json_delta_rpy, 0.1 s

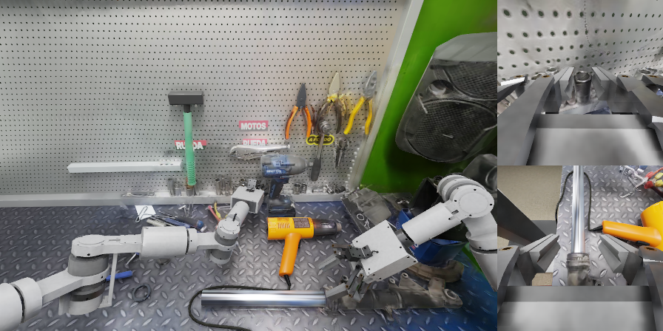R 428 -197 111, 1 62 -78, 100 0 1, 60. L 833 -42 105, 92 -27 -28, -28 -96 -1, 27. Base. Camera 103 -1 681, 83 0 -56, -1 -100 0

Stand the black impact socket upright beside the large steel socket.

{"right": {"grip": 0.81}, "left": {"position": {"x": -11.3, "y": 3.9, "z": 7.2}, "rotation": {"roll": 0.3, "pitch": 0.0, "yaw": -1.2}, "grip": 0.17}}
